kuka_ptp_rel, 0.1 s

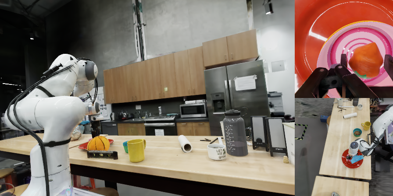R joints 25 35 11 -98 -9 133 100, 558 381 39, 0 0 -100, 86 51 0, 58. Camera -299 -553 291, 89 46 4, 46 -88 -11

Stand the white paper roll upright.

PTP_REL {A1 -0.62, A2 -2.74, A3 0.11, A4 -1.03, A5 -0.09, A6 -1.64, A7 -2.09}
GRIP(58.2)
